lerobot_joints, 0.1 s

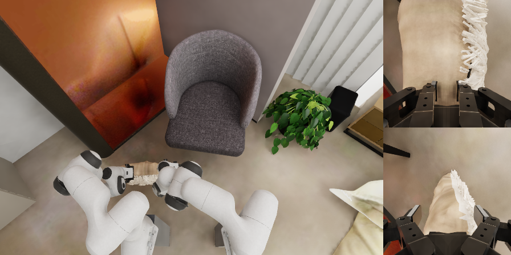R joints 61 92 -10 -80 28 184 76, 420 184 410, 27 9 -96, -96 -5 -28, 74. L joints 50 88 -6 -106 38 202 57, 393 434 404, 29 -16 -94, -96 -6 -29, 22. Camera -82 -36 1961, 48 2 -88, 1 -100 -2
{"right_j1.pos": 61.4, "right_j2.pos": 91.8, "right_j3.pos": -9.7, "right_j4.pos": -79.5, "right_j5.pos": 28.4, "right_j6.pos": 184.1, "right_j7.pos": 75.7, "right_grip.pos": 87, "left_j1.pos": 50.0, "left_j2.pos": 88.0, "left_j3.pos": -6.3, "left_j4.pos": -105.8, "left_j5.pos": 37.7, "left_j6.pos": 201.6, "left_j7.pos": 57.2, "left_grip.pos": 26}

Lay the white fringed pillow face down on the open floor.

{"right_j1.pos": 54.1, "right_j2.pos": 78.8, "right_j3.pos": -3.2, "right_j4.pos": -95.8, "right_j5.pos": 26.7, "right_j6.pos": 188.3, "right_j7.pos": 67.6, "right_grip.pos": 100, "left_j1.pos": 50.8, "left_j2.pos": 89.3, "left_j3.pos": -7.3, "left_j4.pos": -104.0, "left_j5.pos": 38.1, "left_j6.pos": 201.4, "left_j7.pos": 57.2, "left_grip.pos": 0}
